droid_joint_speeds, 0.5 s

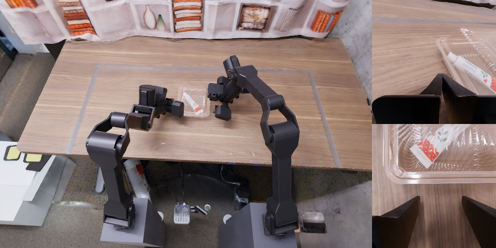R joints 16 131 108 -55 -19 -69, 456 -66 30, 9 36 -93, 99 -7 7, 56. L joints -8 112 51 28 20 -3, 470 122 39, 73 -45 -51, -39 -89 23, 0. Camera -90 43 826, 49 2 -87, 4 -100 0

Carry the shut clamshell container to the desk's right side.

[0.02, 0.01, 0.00, 0.02, 0.00, 0.02, 0.35, 0.00, 0.06, -0.01, 0.08, 0.03, 0.02, 1.00]
